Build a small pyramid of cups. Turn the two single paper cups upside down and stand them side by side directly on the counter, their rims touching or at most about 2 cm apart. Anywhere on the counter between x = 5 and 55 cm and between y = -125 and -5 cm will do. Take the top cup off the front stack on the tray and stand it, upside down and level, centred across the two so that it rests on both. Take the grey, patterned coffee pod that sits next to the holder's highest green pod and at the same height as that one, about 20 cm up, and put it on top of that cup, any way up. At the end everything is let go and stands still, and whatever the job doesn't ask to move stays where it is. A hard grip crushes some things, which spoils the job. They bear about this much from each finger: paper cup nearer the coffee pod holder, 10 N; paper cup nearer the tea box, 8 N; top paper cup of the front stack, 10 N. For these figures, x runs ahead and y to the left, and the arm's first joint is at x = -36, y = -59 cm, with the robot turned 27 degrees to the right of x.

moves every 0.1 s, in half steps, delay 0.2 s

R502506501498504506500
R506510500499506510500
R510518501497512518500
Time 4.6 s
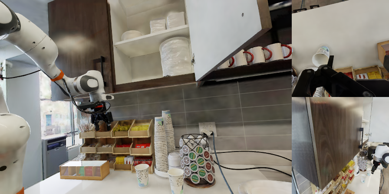C496 R435529461507599507413502550087e382427351

R512522501497516524500
R518528503495520532500
R522530504496524538500
R530538504495530548500
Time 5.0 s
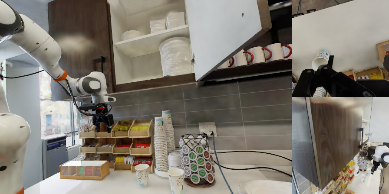C496 R436532460501600507416497555087e384427353

R538546506495534557500
R550558508496542565500
R557566510496550574500
R568578510500560581500
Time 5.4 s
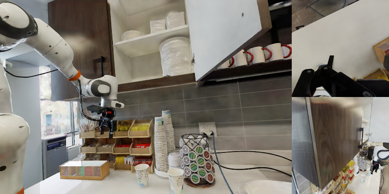C496 R439538459479598507430480568087e392427361

R575586513503568588500
R584594513506576591500
R592600513509584594500
R595604516514592593500
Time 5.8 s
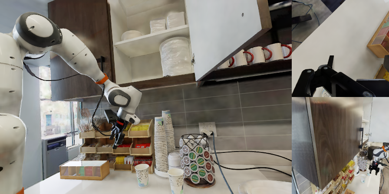C496 R447550458447582519468459586087e408431373

R597606517516598592500
R593606516518604584500
R591602515519606580500
R581596516518606571500
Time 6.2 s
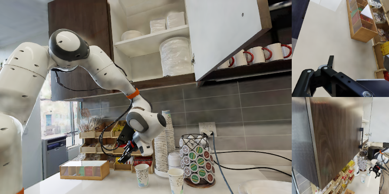C496 R460566458434551554533455583087e430443383

R569590513515606564500
R553580513512600555500
R540570511509596548500
R530560510506586539500
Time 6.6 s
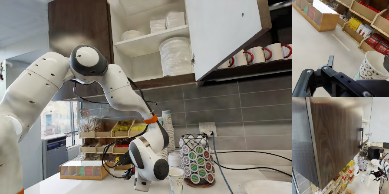C496 R472584459461526588584470546087e446457385

R523554506504578532500
R518546503499568525500
R515542498497558520500
R512534495496548515500
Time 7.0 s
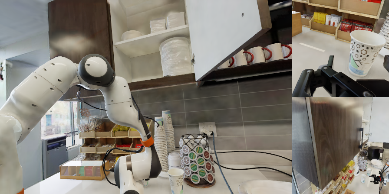C496 R477594462499518598599489503087e451464386

R510526494497540512500
R508522494497534510500
R507518491496530507500
R505512491496520505500
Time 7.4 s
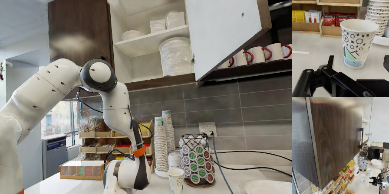C496 R478600463520520596598498480087e452466388

R503506490497512503500
R505500489498508501500
R507498490498506499500
R505498489
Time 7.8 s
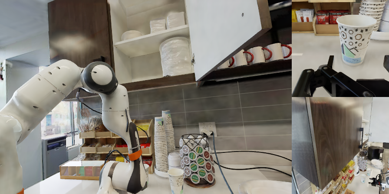C496 R477602463527521594596500472087e452467389

R503498490
R502498492
R500498494
R501496498
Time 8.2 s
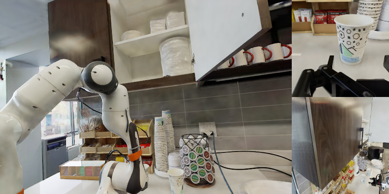C496 R478602462529522593595500470087e453467388

hold
R500496500
R500496500
hold
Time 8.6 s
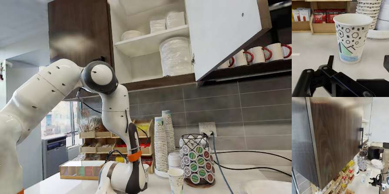C496 R478602462530522593595500469087e453467387

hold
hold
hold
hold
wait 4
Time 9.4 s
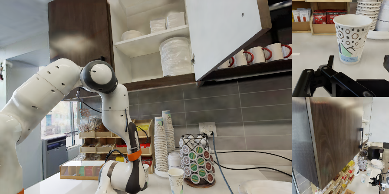C496 R478602462530522593595500469087e453466387

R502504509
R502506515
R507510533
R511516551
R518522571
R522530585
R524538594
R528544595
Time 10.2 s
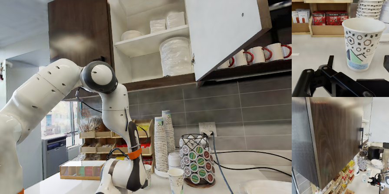C496 R479601466530522593595499469087e452467388

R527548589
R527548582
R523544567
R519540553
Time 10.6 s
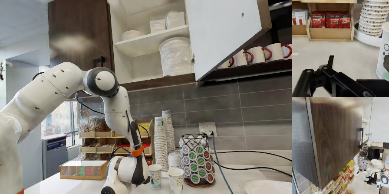C496 R482603478530522593595498470087e452470393

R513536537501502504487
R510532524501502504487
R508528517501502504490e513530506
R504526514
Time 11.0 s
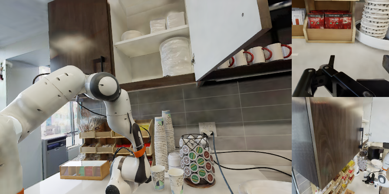C496 R484605484530522593595498470080e452473395

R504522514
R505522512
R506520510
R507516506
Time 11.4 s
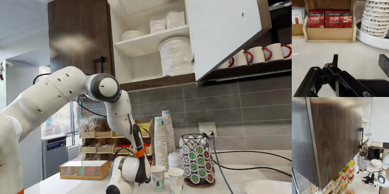C496 R484606485530523593595498470074e453475396

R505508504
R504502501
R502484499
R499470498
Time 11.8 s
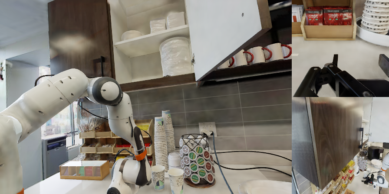C496 R485609486530523593595499469074e454477396

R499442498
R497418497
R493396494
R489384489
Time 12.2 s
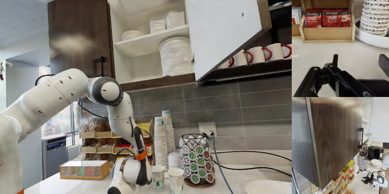C496 R486607487531522593595500469074e454476395

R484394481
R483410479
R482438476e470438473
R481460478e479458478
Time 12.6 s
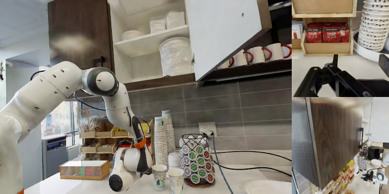C496 R488595489530521593595500469074e450468393

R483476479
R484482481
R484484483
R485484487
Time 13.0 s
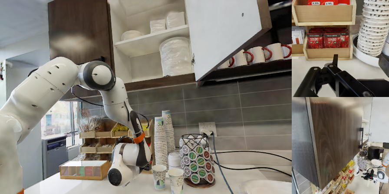C496 R487590488531522593595500469074e448463391

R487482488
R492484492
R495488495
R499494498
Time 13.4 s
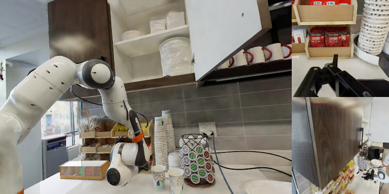C496 R486590486530523593595500469074e448462390

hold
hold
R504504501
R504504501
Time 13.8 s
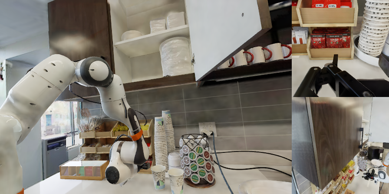C496 R485588486530523593595500469074e446460390

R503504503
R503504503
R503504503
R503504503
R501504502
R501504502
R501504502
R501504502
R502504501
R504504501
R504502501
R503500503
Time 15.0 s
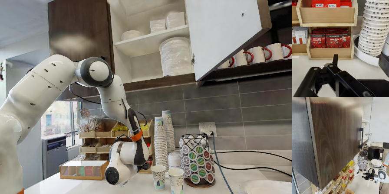C496 R485588486530522593595500469074e447460390

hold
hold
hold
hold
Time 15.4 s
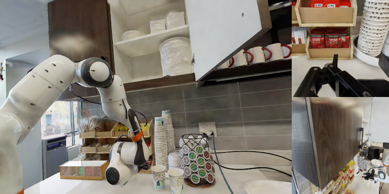C496 R485588486530522593595499469074e447461390

hold
R493502494
R489502489
R481500470
R475500454
R471498434
R469492419502502501500
R472492407502504501513
R475490402500506500513
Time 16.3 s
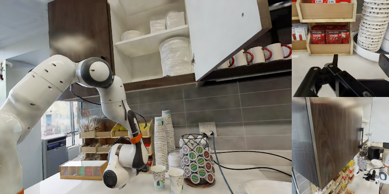C496 R484591481531523592595500468074e447461389

R484494402501510498510
R493496407501512498500
R506500419501516498500
R517506430501518498500
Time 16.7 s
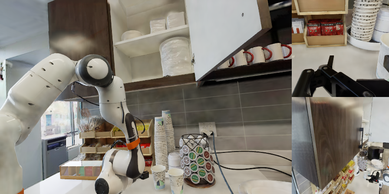C496 R482594469536523590593500463087e449460385

R530514446502520499500e522512473
R538522461502522501500e528524475
R542528470502522501500
R546530477502522501500
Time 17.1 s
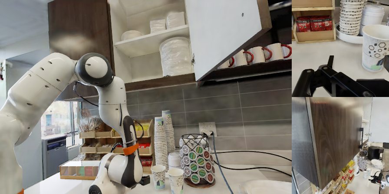C496 R486596459544523587589499455087e451461382

R543528487502518501500
R540526490502516501500
R531520494502512501500e530530473
R524514496502510499500e528526468
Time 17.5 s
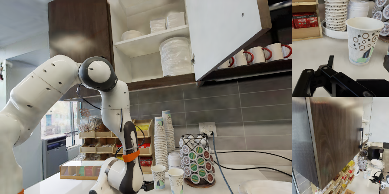C496 R492600455553523582584500446087e455465381

R516508496502508499500
R509506496
R504502499
hold
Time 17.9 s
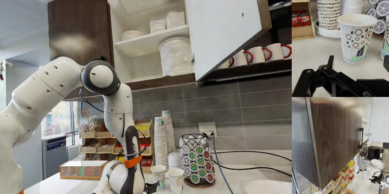C496 R496602454556522580582500442087e458468379

R499496504
R499494502
R500496500
hold
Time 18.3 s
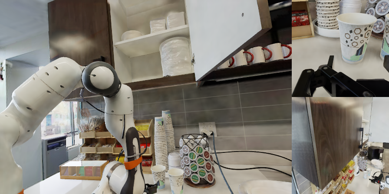C496 R496603455557522579581500442087e458469378

hold
hold
hold
hold
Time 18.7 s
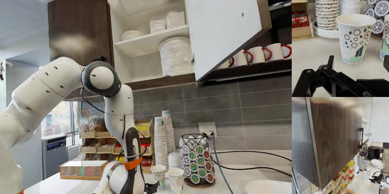C496 R496602455557522579581500441087e459469377

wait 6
R503500505
R507502510
R520506526500502500500
R531512540498504499500e513524497
R543520555498504501500e519536499
R550530566498504501500
R558536566
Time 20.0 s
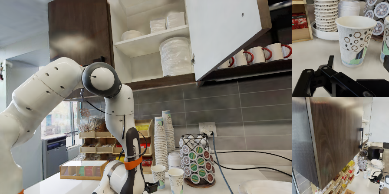C496 R498602457559521578580500440087e459470377

R562540567
R558540566e527562501
R553540564e525562499
R541534553
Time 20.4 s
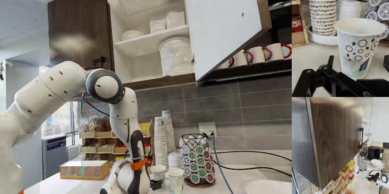C496 R505604466560520577579499439087e461475378

R535532539
R525528523497500503487
R517522515496500505487e513526489
R510518509496500505490e510520488
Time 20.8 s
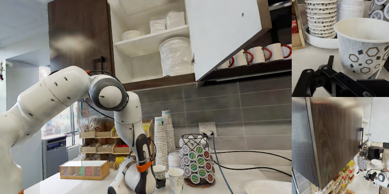C496 R510606473560520577579499439086e464481378

R509516507
R507514504
R507514504
R505510505
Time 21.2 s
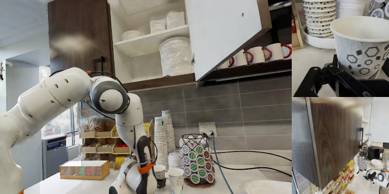C496 R511607473561521577578500438074e465483377

R503506505
R501504502
hold
hold
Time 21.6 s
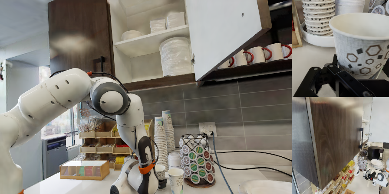C496 R512608474560523577579500438074e465484377

R498486499
R498474499
R496446499
R497422497e487442465
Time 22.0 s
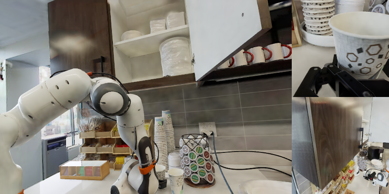C496 R512609474560523577579500438074e465484376

R495400495e478422461
R493388488
R488402482
R483420481
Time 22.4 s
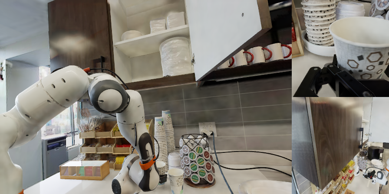C496 R513601476560521577579501438074e465480373

R480448482e475442487
R480468482e480458490
R484482483
R488488482
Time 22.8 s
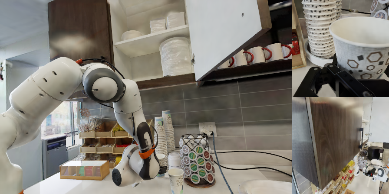C496 R513590476559521578580500439074e462473370

R488490484
R489488487
R491488489
R494486492
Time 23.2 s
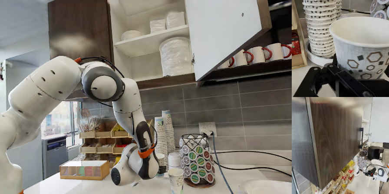C496 R512590475559522577579501439074e462472369

R497488495
R501492498
hold
hold
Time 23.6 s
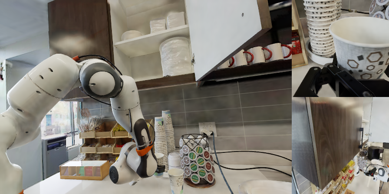C496 R511589474560523577579500439074e461469369

R501504502
R501504502
R501504502
R501504502
R501506502
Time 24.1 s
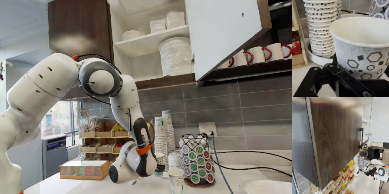C496 R511588474560523577579499439074e460469369

R501506502
R501506502
R501506502
R501506502
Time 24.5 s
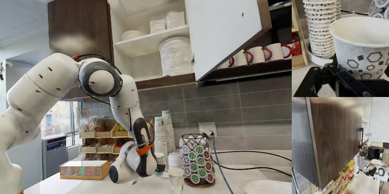C496 R511588474560523577579500439074e460469369

R501504502
R501502504
R501500504
R503500505
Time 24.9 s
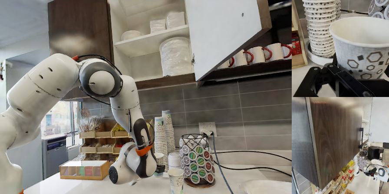C496 R511589473560523577579500438074e460469369

R503500503
R504500501
hold
hold
hold
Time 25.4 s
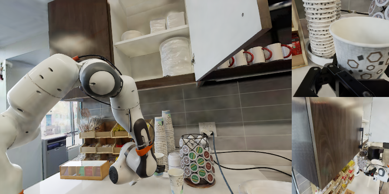C496 R511588474560522577579500438074e460469369

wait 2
R496494499505500505500
R494486498509500511500
R487470494521502529500
R482456489532504542500
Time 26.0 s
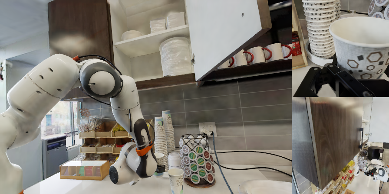C496 R512589474560522577578502438074e461469368

R474448480544508560500e498482416
R467448468552510573500e500486396
R460460458563510588500
R454474456570512600500
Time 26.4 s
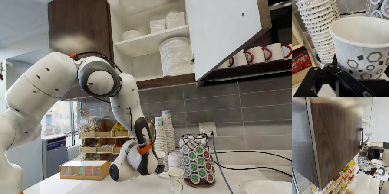C496 R510584475558522579573530438074e461469364

R450486457577514613500
R447490460581516620500
R446488464584516625500
R448486465586516630500e504608345
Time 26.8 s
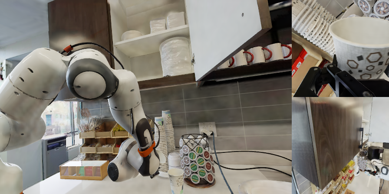C496 R504582470551522583540579454074e462471348

R449480465586514632500e491620346
R449478467585512634500
R451474468581510633500
R455470469578508630500
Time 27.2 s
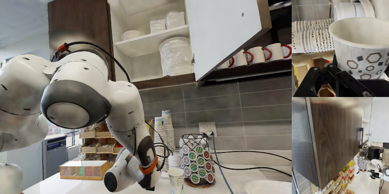C496 R496583464543520588475596490074e463485330

R459472470571506619500e450626382
R462474471566506612500e448608403
R465486476558502597500
R465498476551500585500
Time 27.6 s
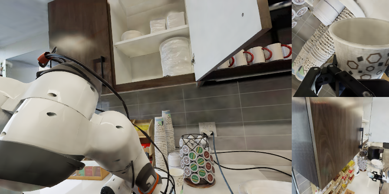C496 R489583460535513593421557522074e459502313

R469512477541500563500e476544468
R473522478533502546500e486528484
R482526483524502525500
R487528488518502509500
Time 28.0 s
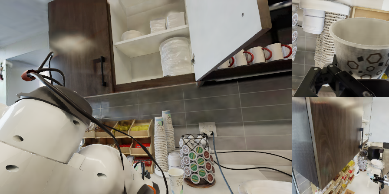C496 R483587457531506595405510530074e455513307

R497530495513500499500e516504523
R504532501509502496500e524500534
R509528505506500493500
R509522507504498493500
